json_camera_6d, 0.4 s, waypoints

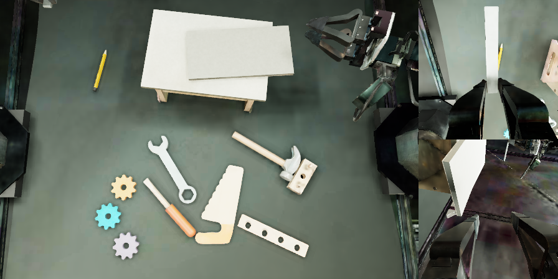R 178 -189 559, -94 -26 22, -21 -9 -97, 40. L -280 -244 557, -1 11 99, 100 4 1, 14. Camera 711, 1 -20 -98
{"right": {"position": [0.178, -0.189, 0.559], "rotation": [-0.274, 0.961, -0.036, -0.205, -0.095, -0.974], "gripper": 0.040}, "left": {"position": [-0.280, -0.244, 0.557], "rotation": [0.035, -0.994, 0.105, 0.999, 0.036, 0.006], "gripper": 0.014}}

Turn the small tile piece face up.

{"right": {"position": [0.181, -0.173, 0.610], "rotation": [0.076, 0.975, -0.211, 0.003, -0.211, -0.977], "gripper": 0.041}, "left": {"position": [-0.280, -0.243, 0.558], "rotation": [0.035, -0.994, 0.107, 0.999, 0.036, 0.008], "gripper": 0.000}}
